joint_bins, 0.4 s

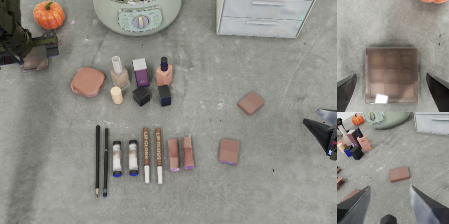R joints -29 82 35 -7 -64 -33, 322 -307 117, 66 65 -38, 58 -76 -29, 47. L joints 3 140 120 -48 -4 -9, 561 338 20, 34 8 -94, 21 -98 0, 87. Camera 21 -10 703, 48 0 -88, -1 -100 0

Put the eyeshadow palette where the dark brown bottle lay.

128 128 128 128 128 128 139 128 129 129 128 127 128 91
